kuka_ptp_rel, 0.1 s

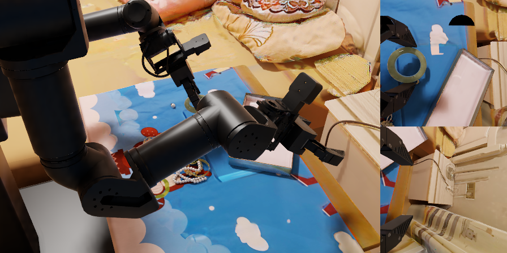R joints -5 -10 2 -106 -9 49 6, 586 -219 182, 80 16 -57, 18 -98 -2, 108. L joints 0 16 -11 -111 51 74 40, 405 148 63, 41 -4 -91, -11 -99 0, 84. Camera 37 -816 904, 24 70 -67, 94 -33 0

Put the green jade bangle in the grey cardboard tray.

L: PTP_REL {A1 -2.84, A2 -0.76, A3 -0.70, A4 3.00, A5 -0.55, A6 -0.06, A7 -0.47}
L: GRIP(72.3)
